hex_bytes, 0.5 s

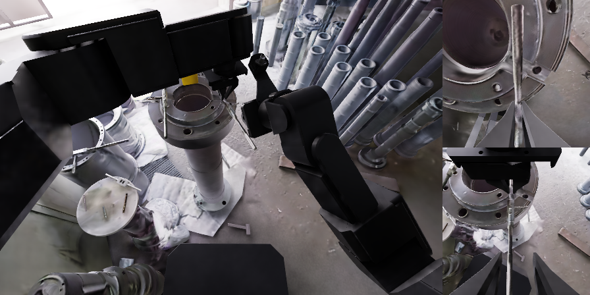R 71 353 291, -27 77 58, 91 0 41, 36. L 5 402 400, -1 100 -2, 91 1 42, 8. Base. Camera 784, 0 86 50, 100 0 0

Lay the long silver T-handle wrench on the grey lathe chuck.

80B7DC81D80C7E47C6A2F81881A7F97F57F87E9FFF800800800
